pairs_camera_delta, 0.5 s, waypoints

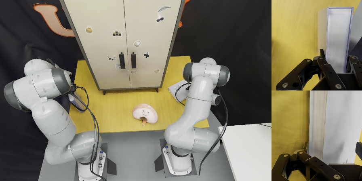R 472 23 1442, -33 -14 93, -38 -89 -27, 87. L -506 25 1241, 1 49 87, -92 36 -19, 35. Camera 1313, -1 -49 -87

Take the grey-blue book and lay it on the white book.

R: position x=-28 y=+7 z=-61 rotation rx=+2.6 ry=-2.4 rz=-14.4 grip=+1 | L: position x=+32 y=-23 z=-50 rotation rx=-1.4 ry=+0.4 rz=-6.8 grip=-35
